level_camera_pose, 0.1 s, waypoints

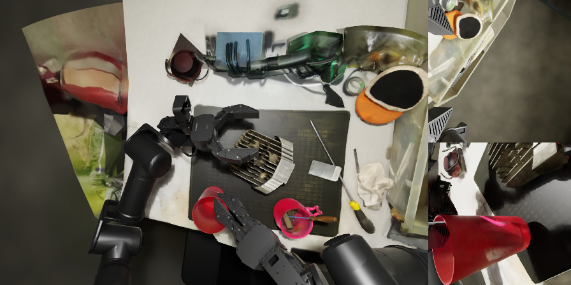R -45 509 -165, -61 66 43, -66 -13 -73, 10. L 61 491 11, 99 -11 1, -5 -51 -86, 100. Camera 713, -12 99 -3, 99 12 0
R489627209439566543434487427010 L515623253599489501495449414100

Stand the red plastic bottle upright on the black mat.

R487630208440567545436494423000 L515623253599489500495449414100
